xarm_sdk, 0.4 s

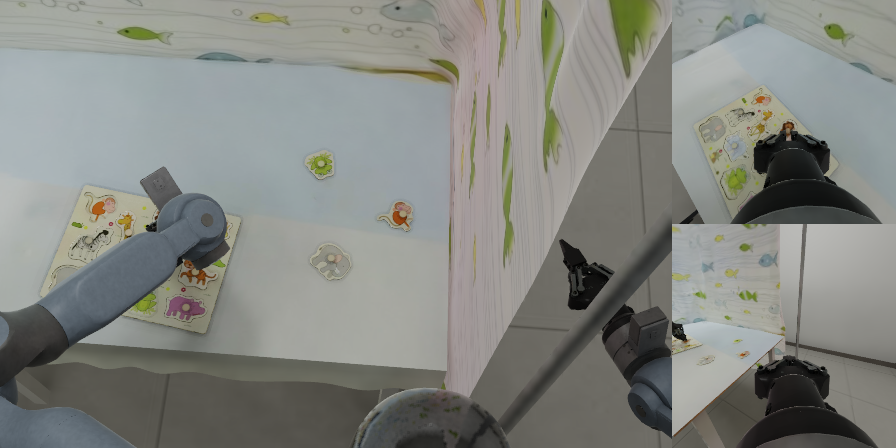R 518 -253 118, 86 40 -31, 42 -91 -1, 0. L 548 406 20, 38 33 -86, 66 -75 0, 12. Camera -64 61 1425, 41 3 -91, 8 -100 0
right.set_servo_cartesian([518.3, -253.1, 117.6, -177.9, -72.0, 22.7])
right.set_gripper_position(0)
left.set_servo_cartesian([547.9, 405.8, 19.5, 179.8, -30.4, 41.3])
left.set_gripper_position(95)

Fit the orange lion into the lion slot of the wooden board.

right.set_servo_cartesian([518.2, -253.2, 117.5, -177.8, -71.9, 22.6])
left.set_servo_cartesian([548.8, 405.6, 21.3, 179.7, -30.4, 41.4])
left.set_gripper_position(222)
